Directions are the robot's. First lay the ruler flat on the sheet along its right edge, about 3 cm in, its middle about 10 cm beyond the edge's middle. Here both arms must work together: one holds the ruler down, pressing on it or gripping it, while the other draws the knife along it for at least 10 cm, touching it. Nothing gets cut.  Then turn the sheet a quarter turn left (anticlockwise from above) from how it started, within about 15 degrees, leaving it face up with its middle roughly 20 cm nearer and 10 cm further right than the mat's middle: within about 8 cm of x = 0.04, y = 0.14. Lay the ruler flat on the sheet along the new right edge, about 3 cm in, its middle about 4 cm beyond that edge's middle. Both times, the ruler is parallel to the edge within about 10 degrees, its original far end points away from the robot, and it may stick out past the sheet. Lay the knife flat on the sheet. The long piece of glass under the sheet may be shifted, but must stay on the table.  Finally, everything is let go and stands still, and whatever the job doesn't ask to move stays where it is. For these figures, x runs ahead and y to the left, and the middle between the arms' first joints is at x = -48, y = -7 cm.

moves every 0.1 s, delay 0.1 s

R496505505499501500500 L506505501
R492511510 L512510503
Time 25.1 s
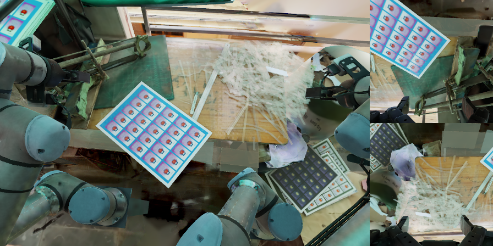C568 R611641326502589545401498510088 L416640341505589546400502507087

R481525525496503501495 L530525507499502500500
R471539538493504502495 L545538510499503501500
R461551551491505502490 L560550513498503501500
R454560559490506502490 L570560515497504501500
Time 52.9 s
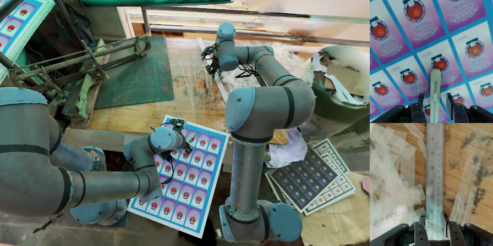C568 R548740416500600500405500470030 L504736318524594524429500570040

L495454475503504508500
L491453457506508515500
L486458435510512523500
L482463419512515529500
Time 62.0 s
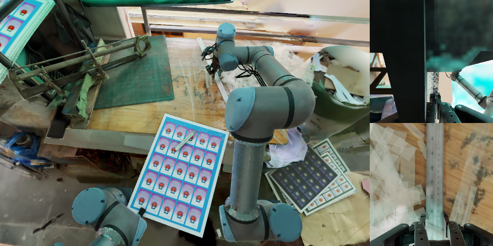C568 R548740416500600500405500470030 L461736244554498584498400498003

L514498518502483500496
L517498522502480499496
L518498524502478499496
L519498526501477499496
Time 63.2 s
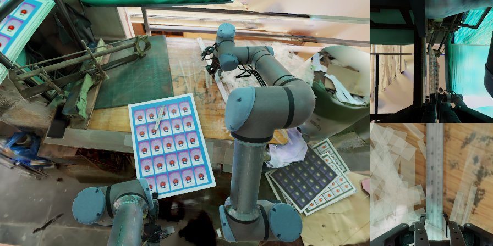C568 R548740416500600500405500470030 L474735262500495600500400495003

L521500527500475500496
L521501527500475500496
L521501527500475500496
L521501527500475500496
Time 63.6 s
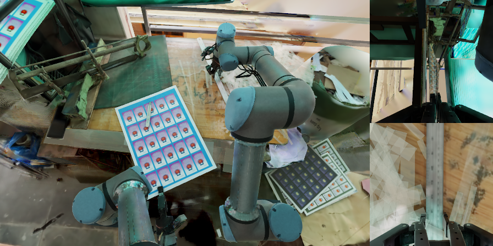C568 R548740416500600500405500470030 L478735268482495598501400495003

L521500527500475500496
L520500526500475500496
L520501526500475500496
L517502523500478500496
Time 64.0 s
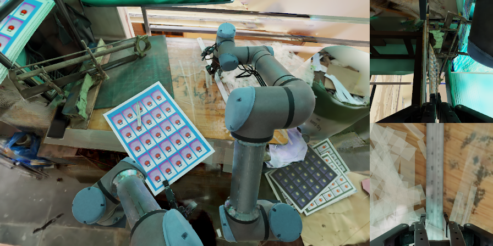C568 R548740416500600500405500470030 L483735274462496592501400496003

L515504520500482500496
L511506514499487500496
L508508510499492500496
L505510505498496499496
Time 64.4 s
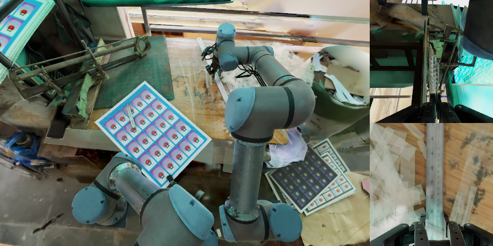C568 R548740416500600500405500470030 L487736279446496584502400497003

L502510503
L501510501
L501509501
L500507500498500499496
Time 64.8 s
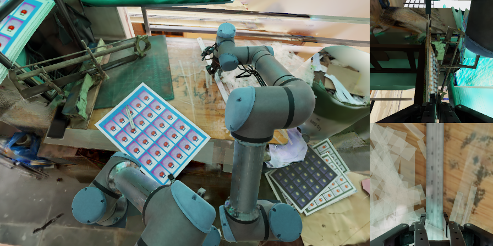C568 R548740416500600500405500470030 L487738280445497584501400498003

L500506500
L500504500
L500503500
hold
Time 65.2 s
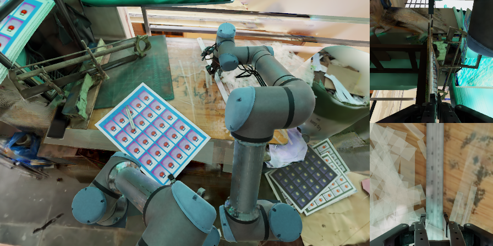C568 R548740416500600500405500470030 L487739280445499584501400499003

hold
hold
hold
hold
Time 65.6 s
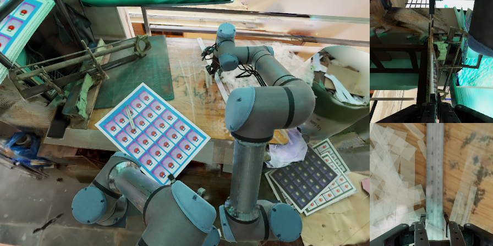C568 R548740416500600500405500470030 L487739280445499584500400499003

hold
L500500500500500500540
L500499500500500500540
L500499500500500500540
L500499500500500500540
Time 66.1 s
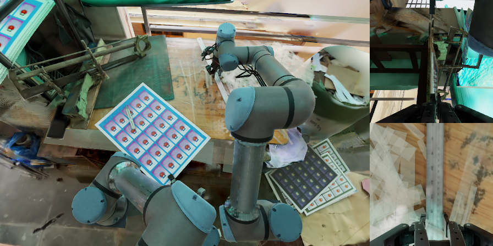C568 R548740416500600500405500470030 L487739280445499584500400499008

L500500500501500500537
L500500500501500501522
L500500500501500500507
L500500500500500500506
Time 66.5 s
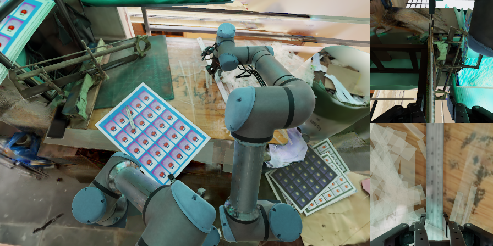C568 R548740416500600500405500470030 L487739280445499584500400499045

hold
hold
hold
hold
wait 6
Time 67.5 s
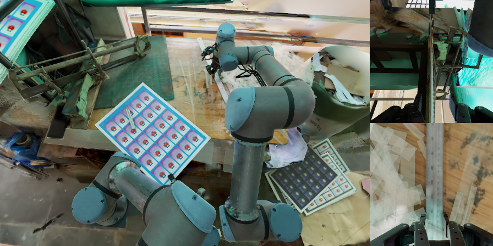C568 R548740416500600500405500470030 L487739280445499584500400499049

L501500496500502500500
L502500491500505500500
L505500479500511500500
L508500468500517500500
L511499458500523500500
L513499451500527500500
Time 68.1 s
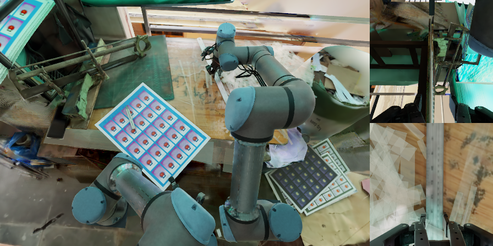C568 R548740416500600500405500470030 L488739276452499588500400499049

L513493450498528500500
L512488452496528499500
L509471462486521496500
L506456472475514495500
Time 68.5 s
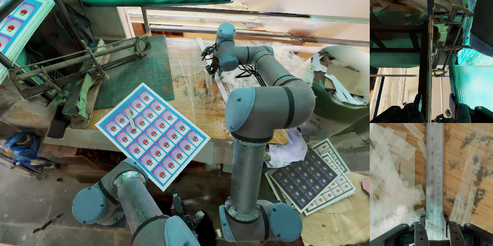C568 R548740416500600500405500470030 L492738264472501596500400501049

L502445486466508493500
L499439497460504493500
L493444513465495486500
L489451525472487480500
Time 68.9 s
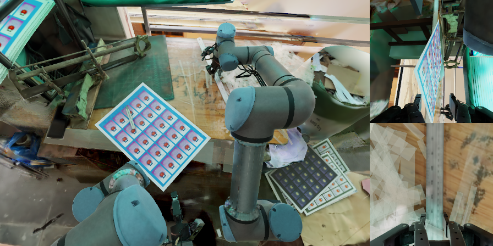C568 R548740416500600500405500470030 L493725259482526595495403525049

L483464540480478474507
L479474550486471471507
L476482557489467468511
L475487561490465468511
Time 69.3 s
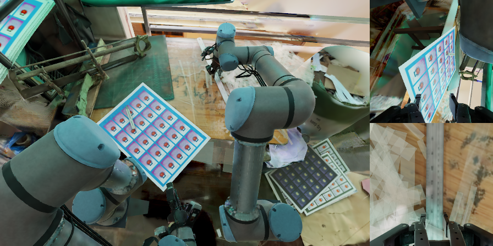C568 R548740416500600500405500470030 L490716268476548584471413541052

L474489563491464467510
L474491563491463467508
L472493565492463467509
L469495566492463467508
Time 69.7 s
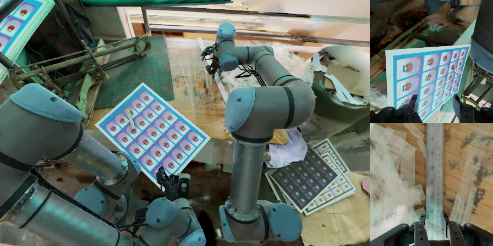C568 R548740416500600500405500470030 L483713282468562571438429534062

L464499569492464468509
L459502571492466469508
L452508574493467470509
L447512576493469472508
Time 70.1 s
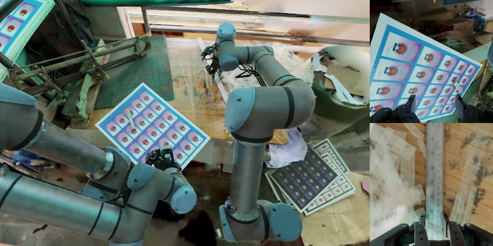C568 R548740416500600500405500470030 L475712298467575557414451515069

L441516579494470473509
L436519581494471474508
L433521582494471474509
L431522583494472474508
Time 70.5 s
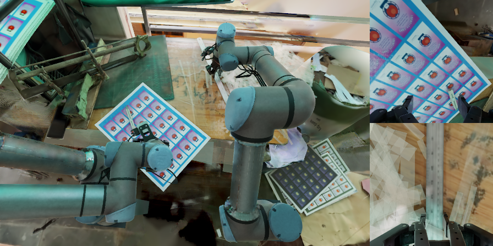C568 R548740416500600500405500470030 L462716317473585544404473494077

L434521578495474476508
L438520572495476478507
L450516558497481483505
L461512545497485487500
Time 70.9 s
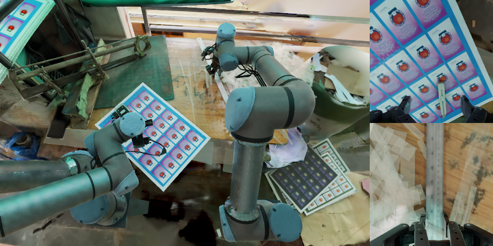C568 R548740416500600500405500470030 L446721335482592535404492473084

L475507530499490491500
L485504518499494495500
L492503510499497497500
L497502505
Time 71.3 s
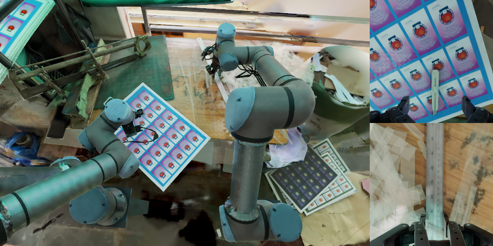C568 R548740416500600500405500470030 L438723343487594532407499464086

L499501502
hold
hold
hold
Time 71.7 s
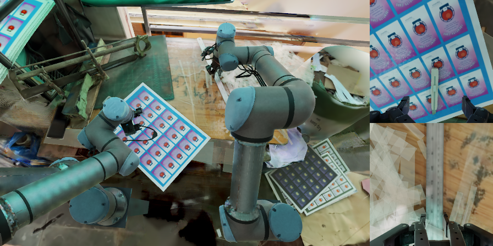C568 R548740416500600500405500470030 L438724344488594531407500463086

hold
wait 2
L499503501500500501460
L499506502500500501460
L498513505500499501460
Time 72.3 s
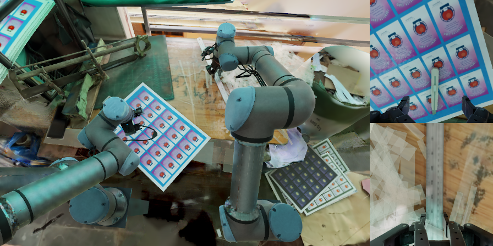C568 R548740416500600500405500470030 L438724344488594531407500463086

L497518507
L496523508500499500460
L495525509500499500475
L495525509500499500489
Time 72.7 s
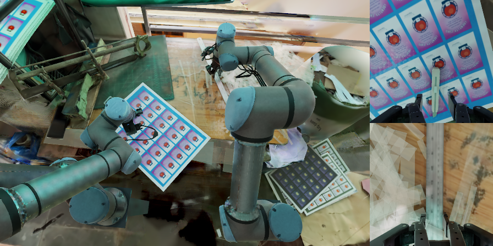C568 R548740416500600500405500470030 L437727346487594531407500462046

L496525508500500500489
L496523507500500500495
L496521506
L497517505
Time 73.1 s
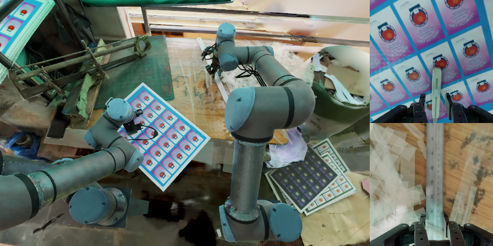C568 R548740416500600500405500470030 L437733348487594531408500462035

L497515504
L498511502
L498508501
L498505501
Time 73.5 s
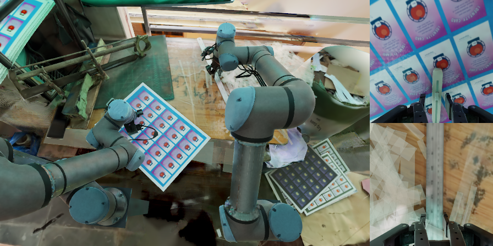C568 R548740416500600500405500470030 L436737349487594531407500462035

L498503500
L499502500500500500464
L499502499500500500464
L499501499500500500464
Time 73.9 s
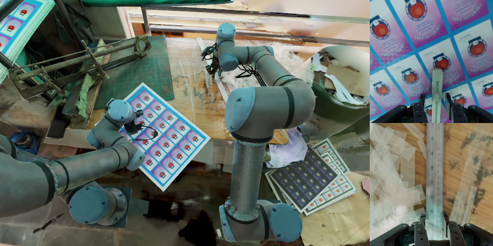C568 R548740416500600500405500470030 L436737349487594531407500462035

hold
L499500500500500500475
L500500500500500500484
L500500500500500500484
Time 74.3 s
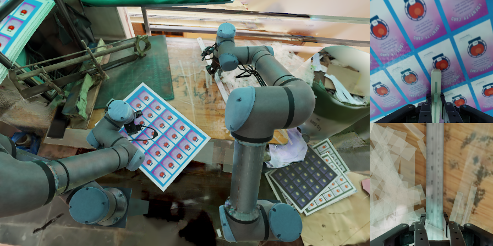C568 R548740416500600500405500470030 L436738349487594531407500462016

L500500500500500500484
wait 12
R501495500 L500495500
R501491500 L500489500
R501478500 L501475499
R500465501 L503461499
R499455496 L510457492498509500490
R497450490501501500490 L517457485496517501490
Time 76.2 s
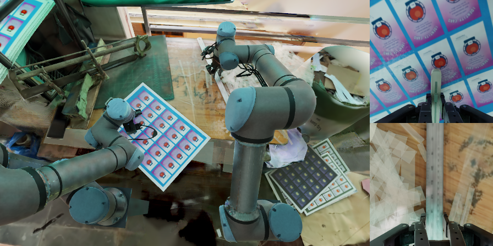C568 R548737416500600499405500470030 L436733349487594531407500462016

R492456473501508500490 L526464476493528502490
R487464458501515500490 L533471469491535503490
R482476440501522500490 L538476464489541503490
R478484427501526500490 L541480462488543503490
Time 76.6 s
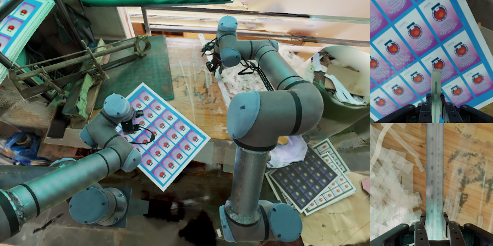C568 R546728410500600499403500475030 L441724344491596528402497481016

R475490418501529500490 L543482460488545503490
R473494413501529500490 L543482459487545503490
R473496410501530500490 L544483459487546503490
R473497409501530500490 L543483458487546503490
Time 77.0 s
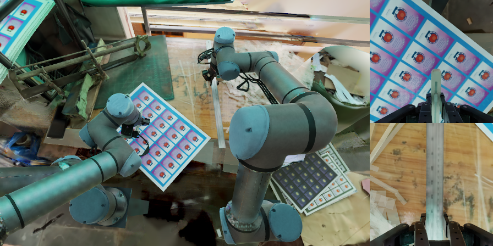C568 R541725391500600499400500498030 L451720335498598520402494518016

R473497408501530500490 L543483458488546503490
R473498408501530500490 L543483458488546503490
R472498408501530500490 L540484462489542503490
R472498408501530500490 L536485465490538503490
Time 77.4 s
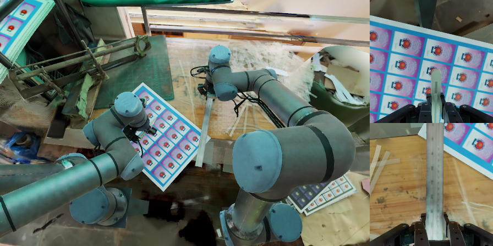C568 R535725369500600499403500522030 L461717325501600509416496554016

R472498408500530500490 L529488473492530502490
R473498408500530500490 L522490479494523502490
R474500412501530500490 L514493486496515501490
R475501415501530500490 L509496492497509500490
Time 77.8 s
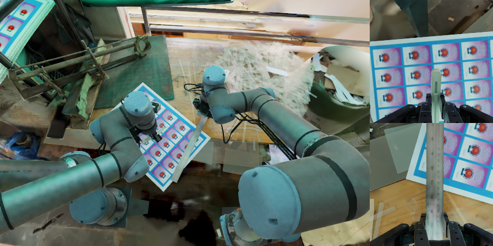C568 R528725343500600499413501549030 L469713318500600501435499576016

R479507431501524500490 L505497496499505500490
R484512445501518500490 L503498498
R489517464501511500490 L502499499
R494519479501506500490 L502499500
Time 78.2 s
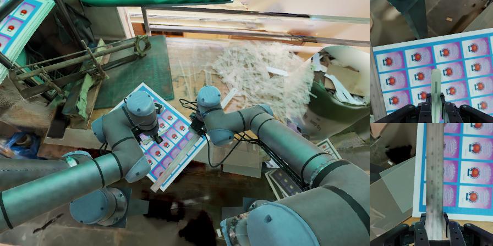C568 R524728327500600499424501564030 L470713316500600500438500578016

R497517490501503500490
R499514496
R499509499
R500505500
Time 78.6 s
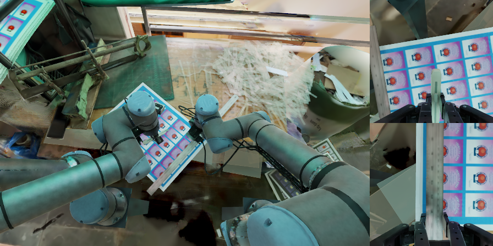C568 R523732324500600500425501566030 L471713316500600500438500579016

R500502501
hold
hold
hold
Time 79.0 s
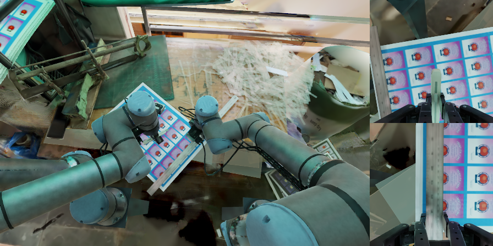C568 R523733324500600500425500566030 L471713317500600500438500579016

hold
R500501501
R500503501
R499507501
R499510501
R499512501
R499513500
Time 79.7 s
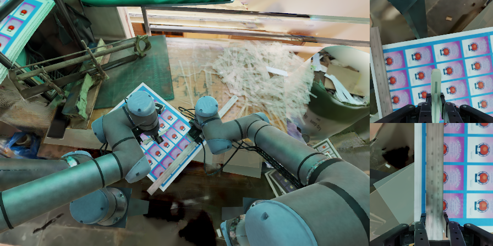C568 R523734324500600500425500566030 L471713317500600500438500579016

R500512500
R500511500
R500509499 L503502496
R500508499 L506505493
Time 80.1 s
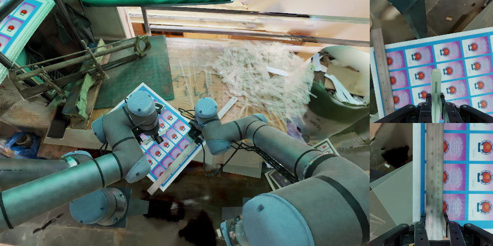C568 R523737324500600500425500566030 L471713317500600500438500579016

R500506499 L515511482
R500504500 L522517473
R500503500500500500514 L529523466
R500503500500500500508 L533527461
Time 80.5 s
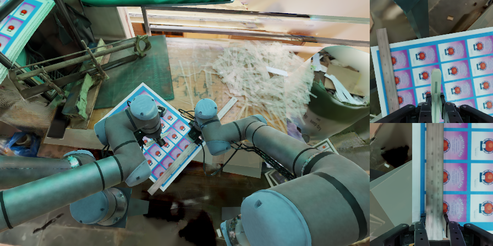C568 R523738324500600500425500566030 L475715312500600500438500578016

R500503500500500500508 L533528463
R500503499499500500508 L532527466
R500502499 L528525473
L524523480
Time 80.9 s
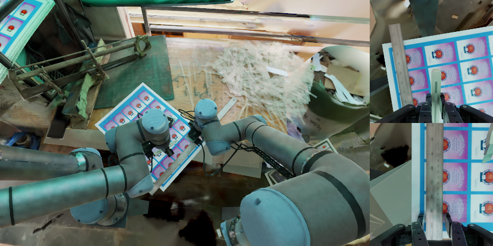C568 R523739324500600500425500566038 L482721305500600500438500578016

L519520487
L516518492
R500500501500500500462 L511514495
R500500501500500500462 L508511497
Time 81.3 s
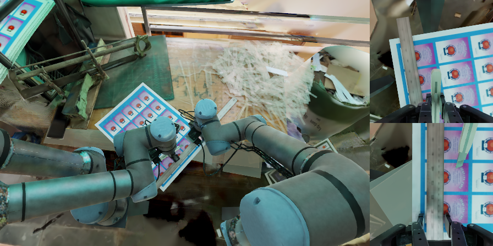C568 R523739324500600499425501567038 L487726301500600500438500578016

R500500501500500500462 L505507498
L503505499
R500500500500500500470 L502503499
R500500500500500500470 L501502499
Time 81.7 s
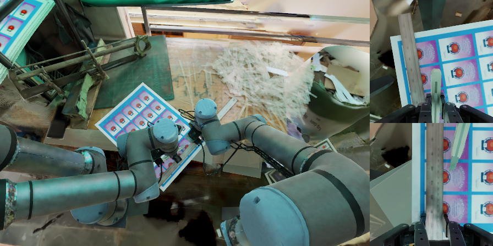C568 R523739324500600499425501567030 L489728301500600500438500578016

R500500500500500500470
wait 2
L500502499
L499504499
L499507499
L499510499
